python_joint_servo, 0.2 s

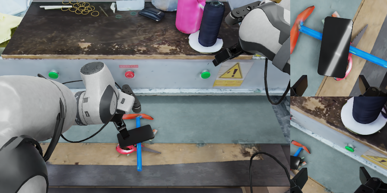R joints 21 -21 -26 -128 11 130 -41, 546 -259 405, 37 27 -89, 51 -86 -5, 88. L joints -26 -2 10 -146 -16 144 60, 427 101 129, -5 -17 -98, -89 -44 12, 88. Camera -2 7 933, 59 0 -80, 0 -100 0
right.servo_j([0.375, -0.363, -0.458, -2.240, 0.194, 2.270, -0.717])
right.gripper.move(0.088)
left.servo_j([-0.456, -0.028, 0.180, -2.549, -0.279, 2.505, 1.041])
left.gripper.move(0.088)

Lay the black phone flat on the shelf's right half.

right.servo_j([0.377, -0.452, -0.475, -2.382, 0.188, 2.307, -0.840])
left.servo_j([-0.467, 0.083, 0.173, -2.487, -0.357, 2.515, 1.188])
